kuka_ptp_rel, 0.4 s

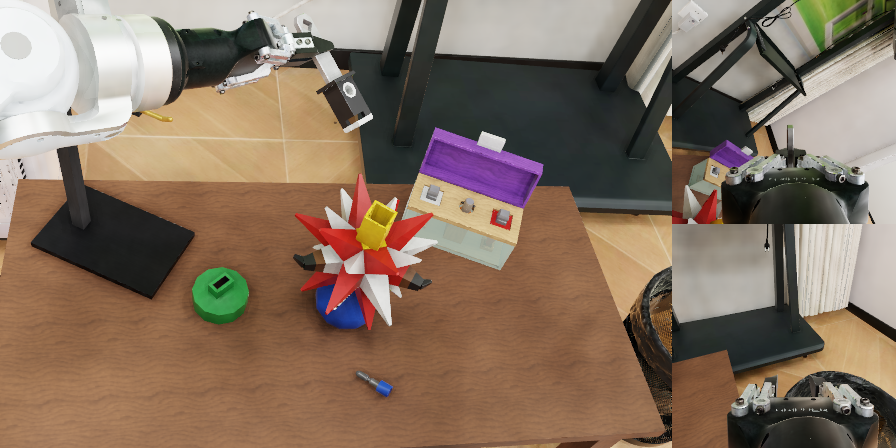R joints -97 43 40 114 64 -18 36, 455 -502 404, 79 -35 -51, -41 -91 -1, 37. L joints 12 -25 22 -106 -136 34 -6, 548 66 683, 47 -85 -26, -33 -44 84, 7. Camera 3 199 1130, 58 -21 -79, -13 -98 16

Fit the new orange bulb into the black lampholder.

R: PTP_REL {A1 3.05, A2 1.04, A3 -6.30, A4 0.76, A5 -4.30, A6 2.03, A7 0.08}
R: GRIP(35.8)
L: GRIP(0.0)
